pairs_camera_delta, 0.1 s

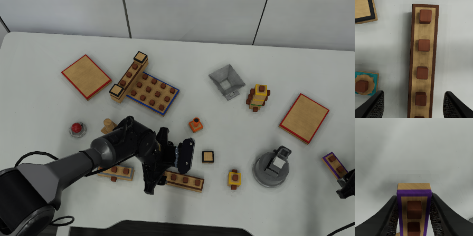R 434 157 894, -11 22 97, -85 48 -20, 31. L -31 129 892, 24 42 88, -22 90 -37, 58. Camera 943, 0 -40 -92

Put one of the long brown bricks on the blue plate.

R: position x=+4 y=+15 z=+17 rotation rx=-1.1 ry=+0.8 rz=+2.2 grip=-31 | L: position x=+5 y=-1 z=-1 rotation rx=+0.1 ry=+0.8 rz=+0.0 grip=-1
